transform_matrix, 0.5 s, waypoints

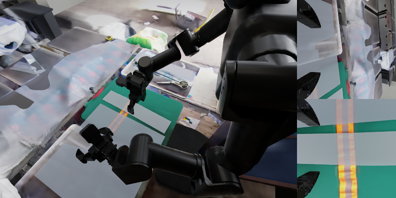R 390 18 37, 3 0 -100, -19 -98 0, 105. L 480 334 166, 79 -22 -57, -28 -96 -1, 105. Camera 146 478 799, 21 -57 -79, -94 -35 1
right matrix: 0.982 -0.186 0.026 0.390 -0.186 -0.983 -0.002 0.018 0.026 -0.003 -1.000 0.037; gripper: 0.105
left matrix: 0.545 -0.277 0.792 0.480 -0.167 -0.961 -0.221 0.334 0.822 -0.012 -0.570 0.166; gripper: 0.105

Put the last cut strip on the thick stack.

right matrix: 0.980 -0.197 0.018 0.389 -0.197 -0.980 -0.001 0.017 0.018 -0.002 -1.000 -0.011
